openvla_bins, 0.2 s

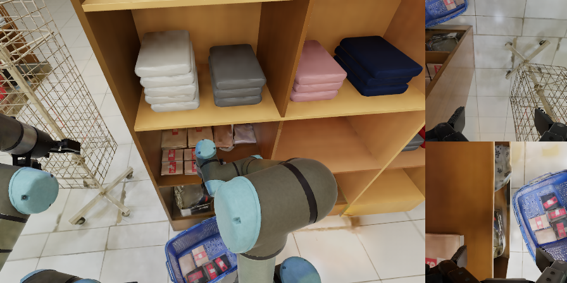R -35 190 1055, -3 53 85, 9 84 -53, 88. L -467 36 704, -5 24 97, -99 10 -7, 88. Camera 951, -3 -66 -75

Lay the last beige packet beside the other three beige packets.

143 154 105 128 128 128 255 128 128 128 128 128 128 255
